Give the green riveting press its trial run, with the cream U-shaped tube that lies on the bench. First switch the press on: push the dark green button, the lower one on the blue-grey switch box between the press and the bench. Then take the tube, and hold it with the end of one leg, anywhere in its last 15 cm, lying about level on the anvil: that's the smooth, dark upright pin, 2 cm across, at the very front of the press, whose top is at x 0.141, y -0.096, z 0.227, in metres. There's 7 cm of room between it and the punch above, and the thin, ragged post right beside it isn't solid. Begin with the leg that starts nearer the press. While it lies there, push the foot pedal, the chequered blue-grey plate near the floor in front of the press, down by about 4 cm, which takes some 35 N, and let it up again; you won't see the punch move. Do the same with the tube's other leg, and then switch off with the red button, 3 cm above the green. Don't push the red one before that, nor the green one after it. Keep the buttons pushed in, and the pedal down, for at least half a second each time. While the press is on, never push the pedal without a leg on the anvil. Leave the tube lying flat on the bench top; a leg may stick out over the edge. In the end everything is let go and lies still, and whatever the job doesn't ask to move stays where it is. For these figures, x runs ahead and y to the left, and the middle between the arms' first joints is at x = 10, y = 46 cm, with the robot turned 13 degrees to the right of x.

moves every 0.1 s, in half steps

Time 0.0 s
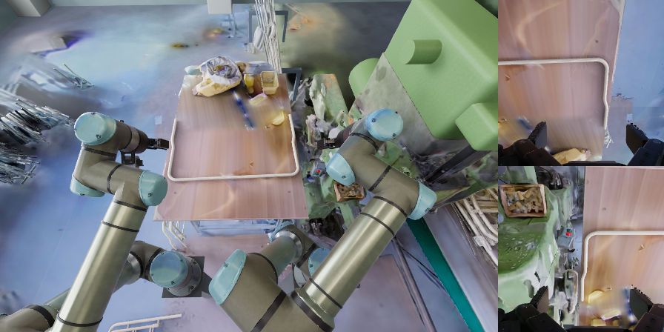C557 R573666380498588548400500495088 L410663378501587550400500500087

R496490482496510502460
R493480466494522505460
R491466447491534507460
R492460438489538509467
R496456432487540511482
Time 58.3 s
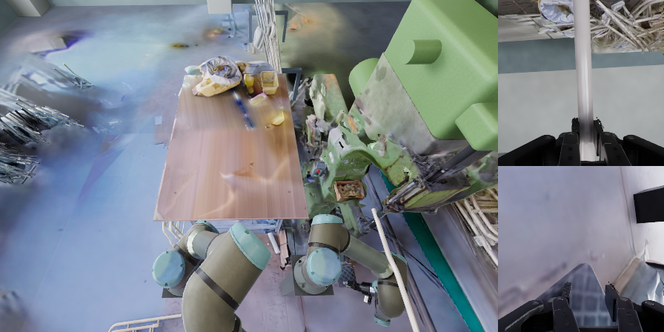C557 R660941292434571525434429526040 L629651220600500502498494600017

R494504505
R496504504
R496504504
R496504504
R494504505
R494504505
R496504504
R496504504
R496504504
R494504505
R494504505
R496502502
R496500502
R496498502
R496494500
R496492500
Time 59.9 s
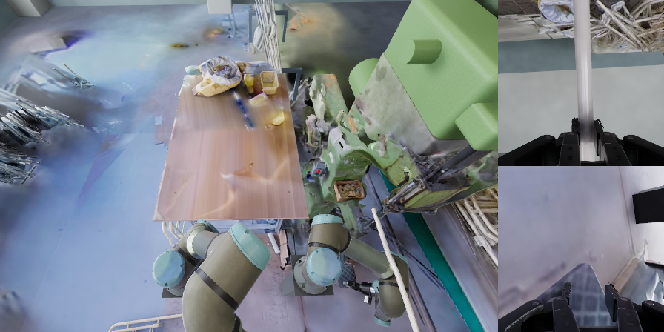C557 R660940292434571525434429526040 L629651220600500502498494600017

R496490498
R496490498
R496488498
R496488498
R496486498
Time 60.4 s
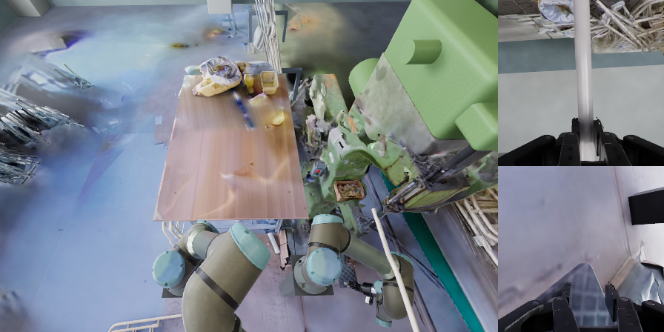C557 R660937291434571525434429526040 L629651220600500502498494600017

R496486498
R496484498
R496486498
R496484498
R496484498
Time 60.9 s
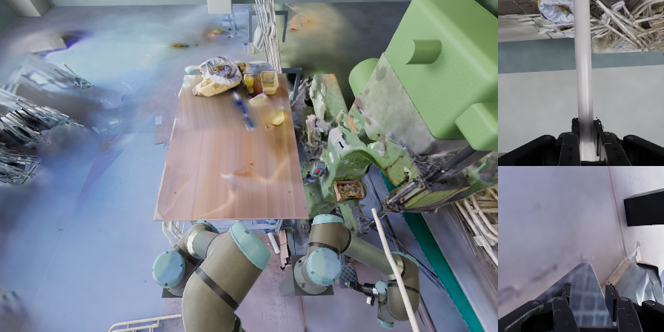C557 R660932290434571525434429526040 L629651220600500502498494600017

R496484498
R496486498
R496486498
R496484498
R496482498
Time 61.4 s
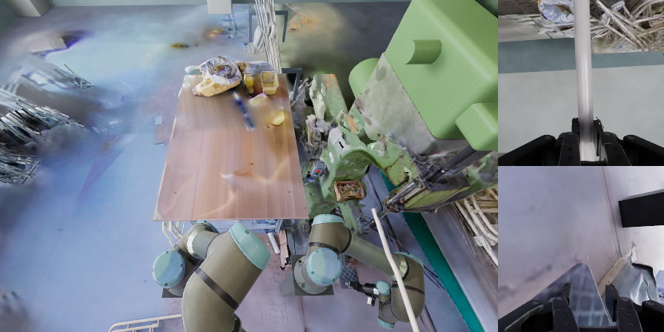C557 R659928290434570525434429526040 L629651220600500502498494600017

R501476494
R509470489
R515466487
R526456482
R526450480
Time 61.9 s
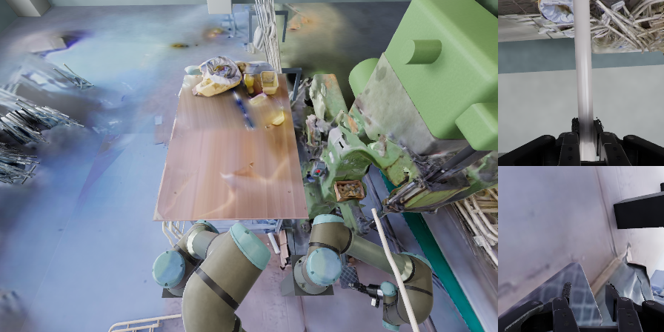C557 R663921287434571525434429526040 L629651220600500502498494600017

R528448479
R524452480
R515472489
R505488493
hold
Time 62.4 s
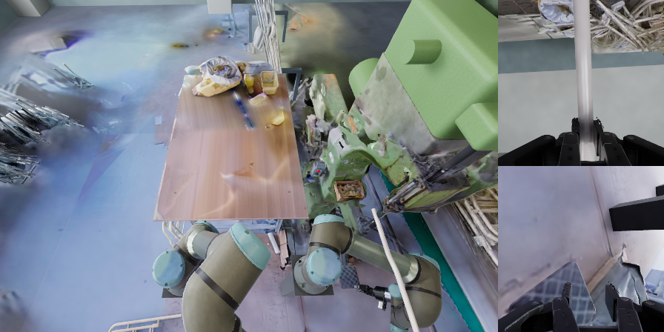C557 R667913284434571525434429526040 L629651220600500502498494600017

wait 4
L500488500
L500478500
L498466500
L498464502
L498476500
L500488502
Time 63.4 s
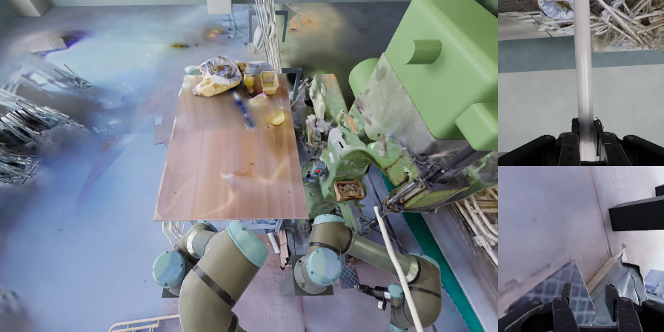C557 R667913284434571525434429526040 L629645219600500502498494600017

hold
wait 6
L495488533500494500490
L479458622498478500490
L448422746496458500490
L454440699496466500490
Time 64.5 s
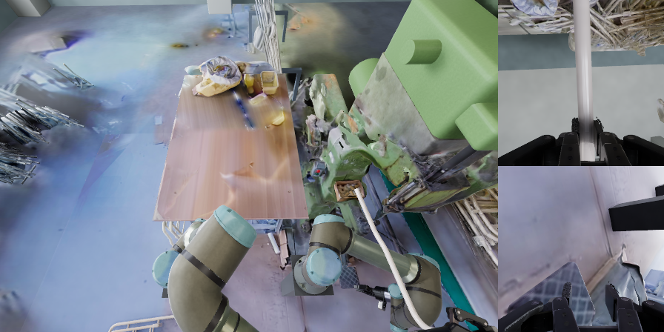C557 R667913284434571525434429526040 L624636245599500517483495598018

L418430750496456498490
L367426805494444499490
L378432778494450499490
L343442763494450499490
L305454768496446498490
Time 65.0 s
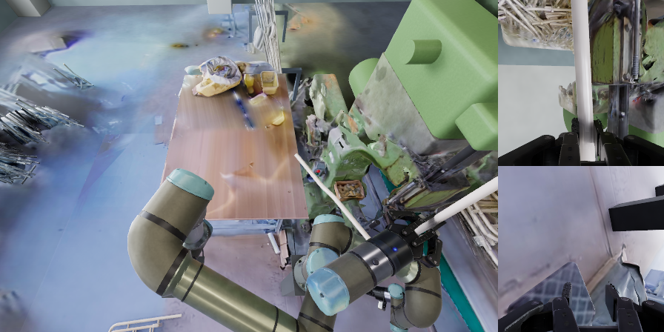C557 R667913284434571525434429526040 L597621304586500552448500586018

L323458741496450496490
L332474686496458496490
L347486648496464498490
L335486653496462496490
L427498563500484500490
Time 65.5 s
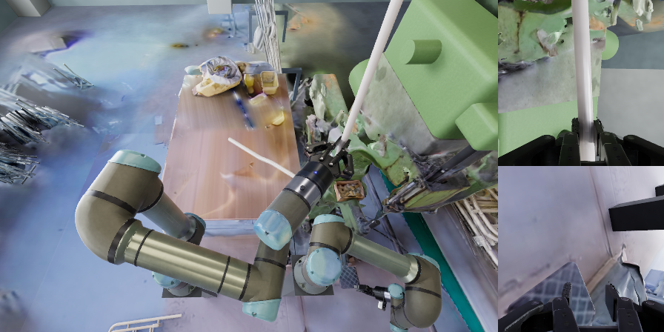C557 R667913284434571525434429526040 L559615346564500577423504564018

L485504511
hold
L502504498
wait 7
L503500506498500498490
L506502520495500494490
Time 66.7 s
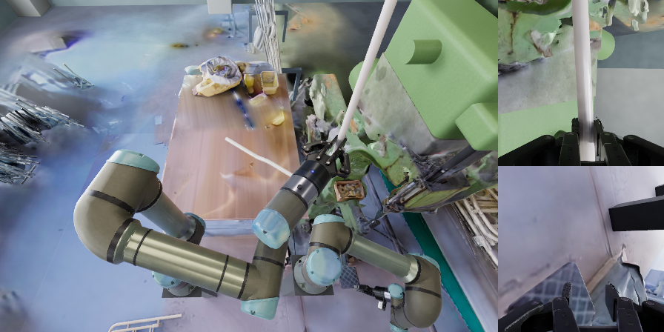C557 R667913284434571525434429526040 L558615347564500577423504564018

L512506541489500489490
L516510565482502482490
L518514589476502476490
L516520611471502472490
L510524630467502469490
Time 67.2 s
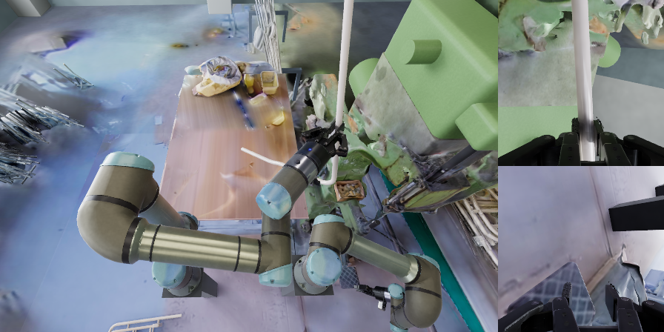C557 R667913284434571525434429526040 L561619365565503576426527562018

L501532648463502467490
L486536662459502464490
L469540673456500462490
L450546677452500458490
L432548679450498458490
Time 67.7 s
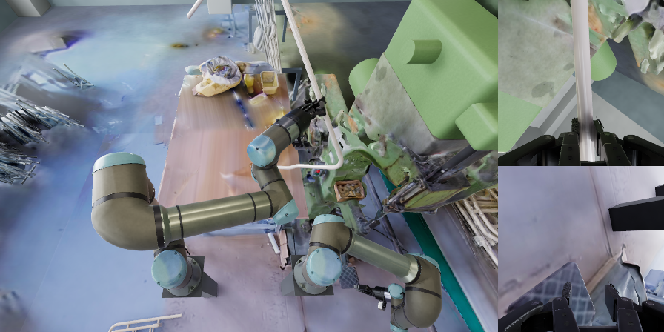C557 R667913284434571525434429526040 L557628398567508574438561549018

L411550677448498456490
L395548668450498458490
L379548655450496458490
L370544640452496458490
L368542620454496462490
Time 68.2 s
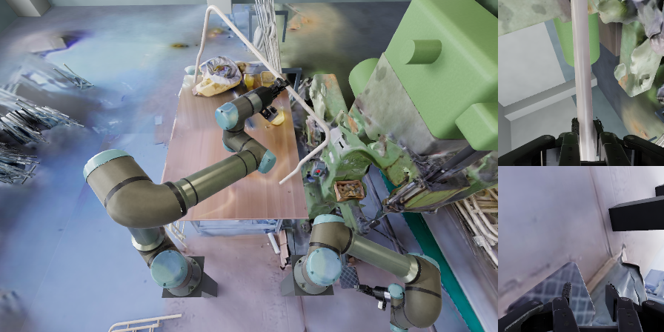C557 R667913284434571525434429526040 L530641438569516570466593513018

L371536602459496466490
L381528581465496469490
L397524563470496475490
L422516543478496480490
L452506524487498489490
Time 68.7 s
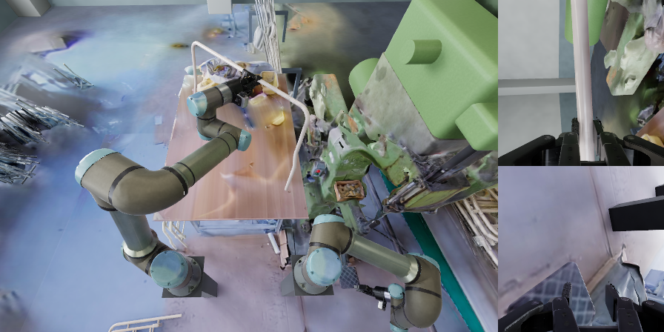C557 R667913284434571525434429526040 L508647454571518568485598489018

L479500510495498494490
L494496503
hold
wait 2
L504500502
L511510509496502504490
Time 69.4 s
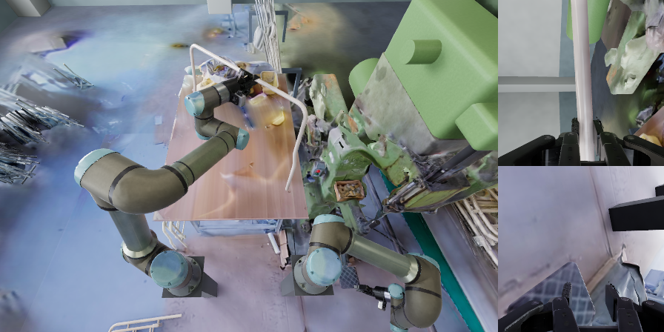C557 R667913284434571525434429526040 L505648455571518568488598487018

L524522518493504509490
L536534525489508515490
L547548530486510519490
L555558531484512524490
L561568531480512526490
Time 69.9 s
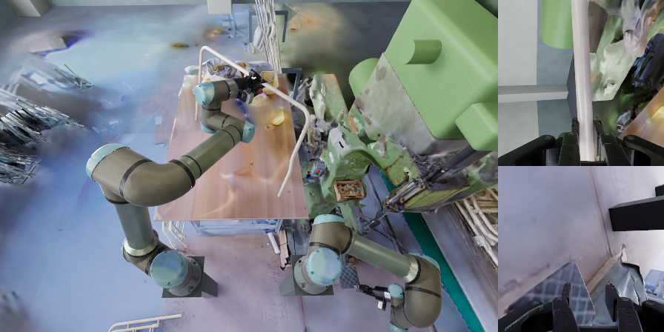C557 R667913284434571525434429526040 L515658461571535561473594478018

L565574528478514528490
L564580524477516530490
L564584516477520532490
L561586509477520532490
L556586499475522530490
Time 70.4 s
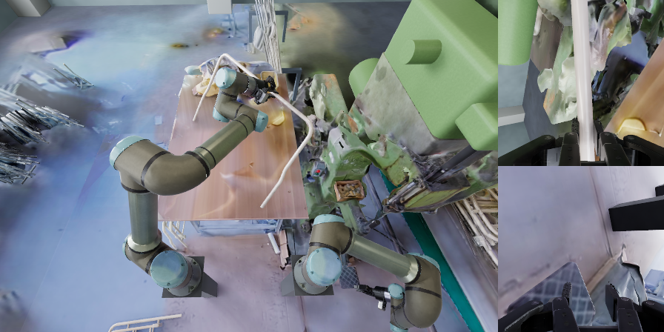C557 R667913284434571525434429526040 L528676465567560544450580468018

L551582491474522528490
L547578486474522526490
L540572480476520526490
L534564477478520524490
L526556474480518520490
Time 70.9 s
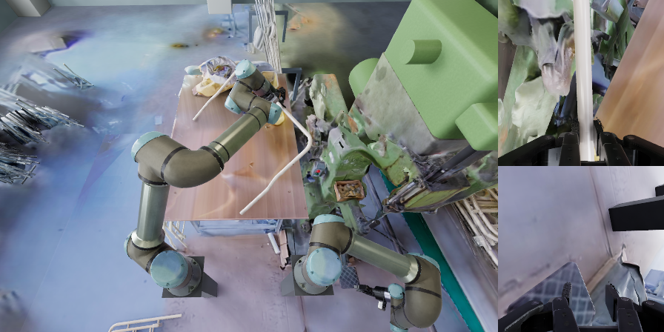C557 R667913284434571525434429526040 L538695461556581517427558464017

L522546476483516516490
L516536476485514513490
L513524483489510509490
L507514489492506505490
L504506496
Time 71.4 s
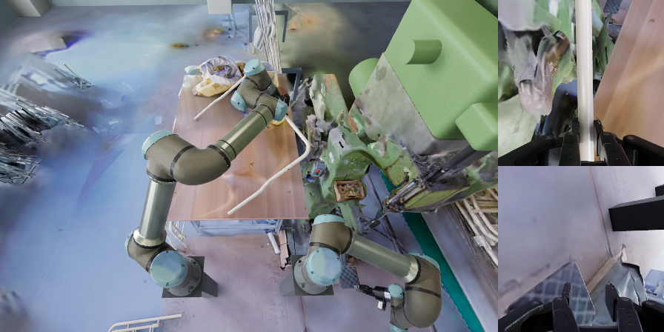C557 R667913284434571525434429526040 L541702457550586505420549465017

hold
hold
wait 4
L496538496501504508490
L484636483504516526490
L458756460508530547490
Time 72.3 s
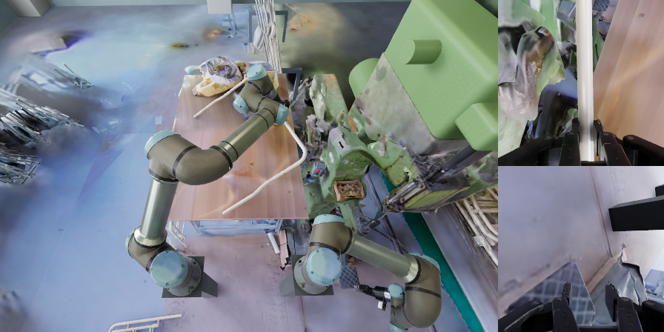C557 R667913284434571525434429526040 L540716455542591503414541471017

L465702467507524535490
L441726447506532544490
L418740431504540550490
L424712433502536544490
L429654442501530534490
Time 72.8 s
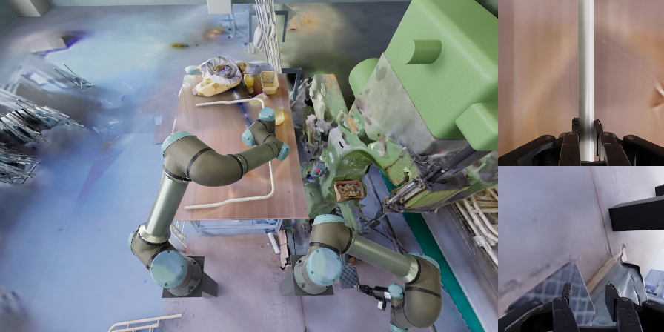C557 R667913284434571525434429526040 L526765443510600500401510496017

L448598458502522522490
L454584462502518520490
L487520491501504506490
hold
hold
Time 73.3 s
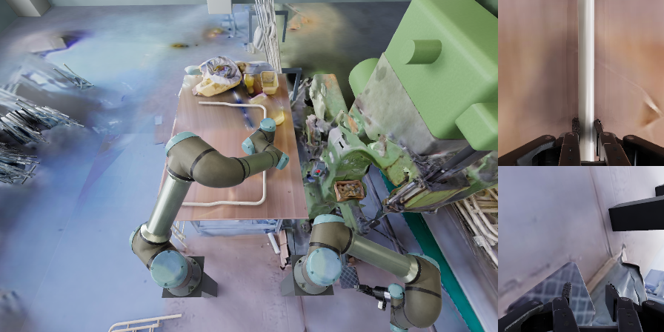C557 R667913284434571525434429526040 L520778437500600500400500506017

hold
hold
L498500500500500500517
L498500500500500500517
L500500500500500500517
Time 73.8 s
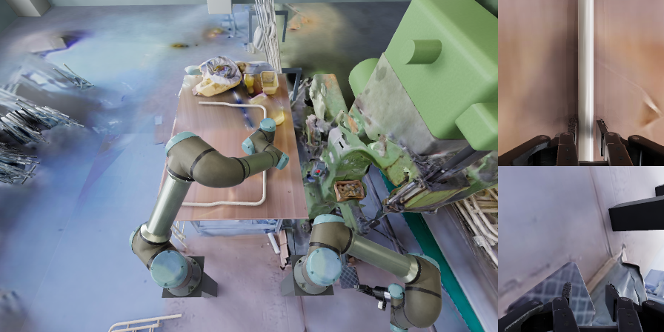C557 R667913284434571525434429526040 L519778437500600500400500505029

L500500500500500500509
hold
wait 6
L503476494502500498500
L509452487502498496500
L526426457503494490500
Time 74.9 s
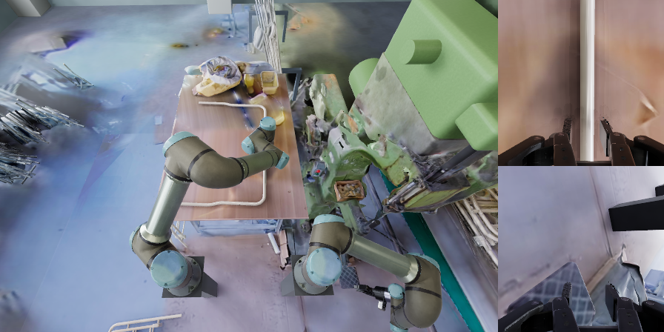C557 R667913284434571525434429526040 L520773436501600501400501505034

L542422434505490484500
L555422415506488479466
L555426415506486477466
L556430413506486477468
L556432413506486477483
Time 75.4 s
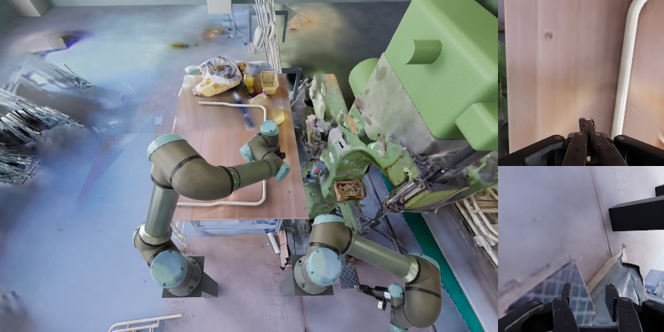C557 R667913284434571525434429526040 L532756418517598506402517495001

L558432412506486477500
L556432413506486477500
L556432411506486477500
L556434411506488477500
L556434413508488477500
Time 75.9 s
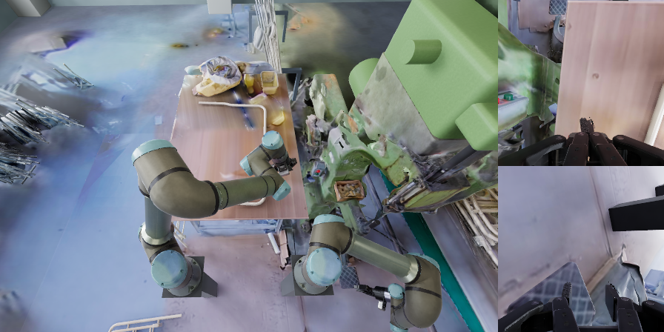C557 R667913284434571525434429526040 L545741398533593514407535486000

L556434413508486477500
L556432411506486477500
L556432411506486477500
L535456443505492486500
L514482477501496494500
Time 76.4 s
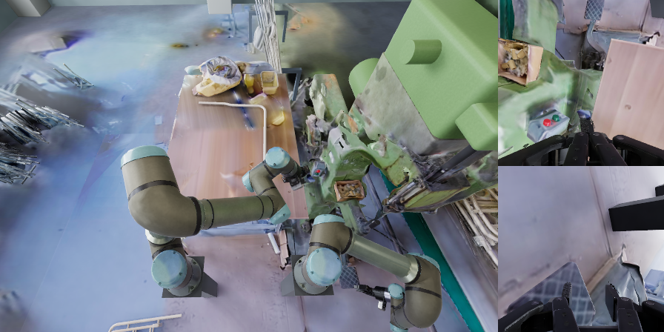C557 R667913284434571525434429526040 L556728381545586522415549480000

hold
hold
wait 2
L504502502
L519508510504496496500
L538516521505492490500
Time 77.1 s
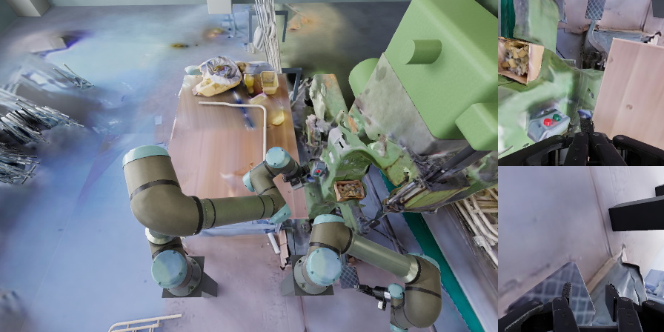C557 R667913284434571525434429526040 L558729382546586523416551479000

L557522533509488483500
L568530538508486479500
L576536541510484475500
L578542541510482473500
L574544540511482471500
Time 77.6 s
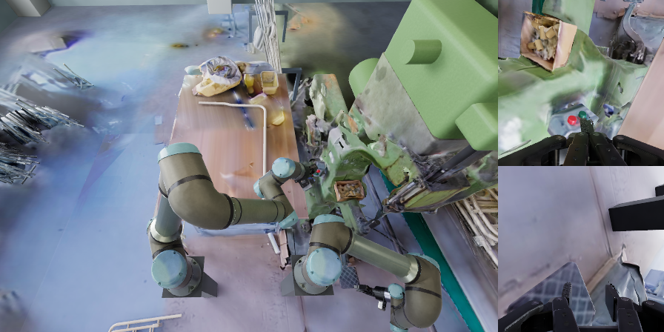C557 R667913284434571525434429526040 L574736391557574535430566474000

L567546536509482469500
L557546531509482467500
L547544526505482469500
L534540519505484471500
L525534514504488478500
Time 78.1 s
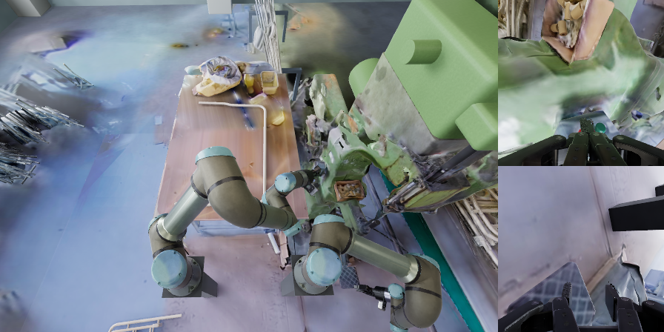C557 R667913284434571525434429526040 L585746397567557547452582470000

L517528509502492482500
L510516505501494488500
L504508502499498494500
hold
hold
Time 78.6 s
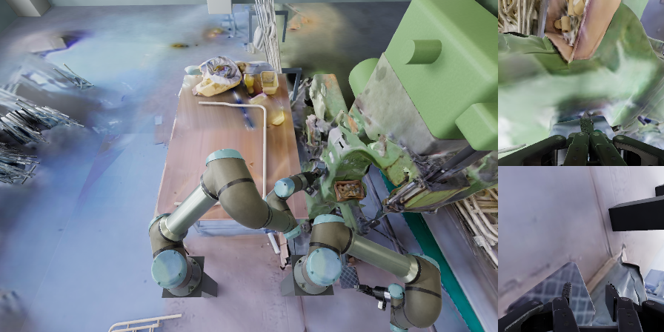C557 R667913284434571525434429526040 L587749398570552550458586470000

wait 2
L500498502
L498498504
L499498506
L499498506
L501498506
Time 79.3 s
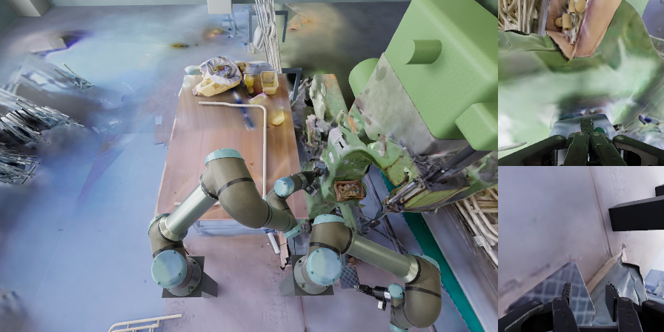C557 R667913284434571525434429526040 L587749399570552550458586470000

hold
L500500504
L501502506
L499502506
L499502506
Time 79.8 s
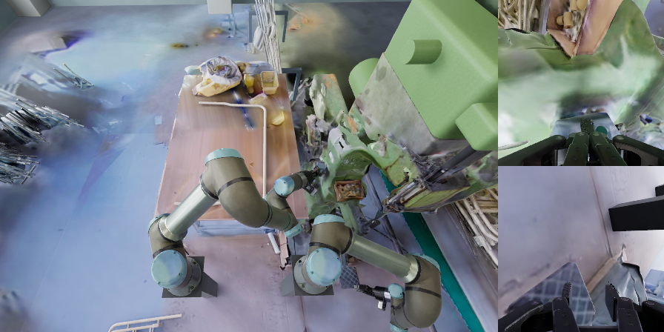C557 R667913284434571525434429526040 L587749400570552550458586470000

L499502506
L499500506
L499500508
L497500506
L497500506
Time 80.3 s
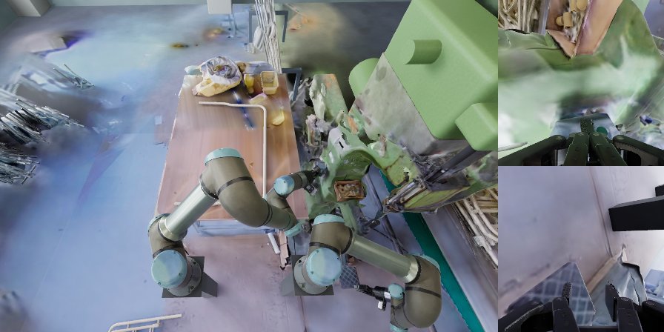C557 R667913284434571525434429526040 L587749400570552549458585470000

L497500506
L497500506
L497500506
L497500506
L497500506
L497500506
L497500506
L497500506
L497500506
L497500506
L494492497
L493484487
L483466469
L478454456
L460442451500498500540
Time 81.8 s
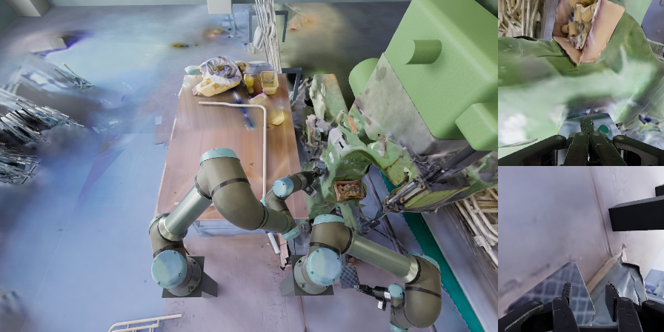C557 R667913284434571525434429526040 L584743395570552550458586470001

L450436454500498500540
L437432466500500500538
L433432472500500500526
L455458486500500500514
L481482494
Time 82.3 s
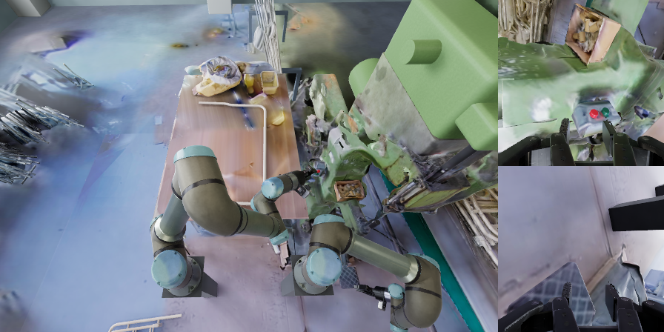C557 R667913284434571525434429526040 L572730388569552550458586470040

hold
hold
hold
hold
hold
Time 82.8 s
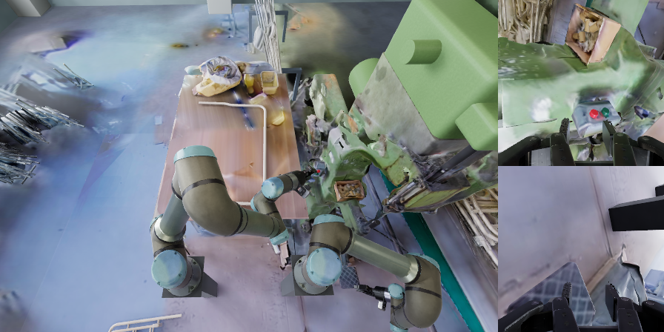C557 R667913284434571525434429526040 L572730388569552550458586470040

hold
hold
hold
hold
hold
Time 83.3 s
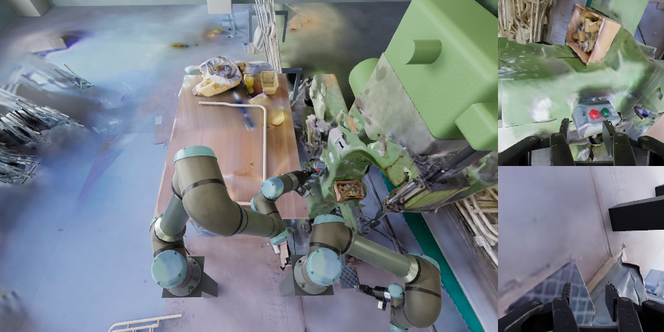C557 R667913284434571525434429526040 L572730388569552550458586470040

hold
hold
hold
hold
hold
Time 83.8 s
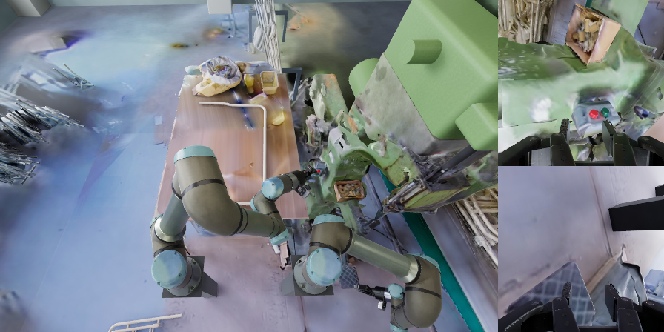C557 R667913284434571525434429526040 L572730388569552550458586470040

done
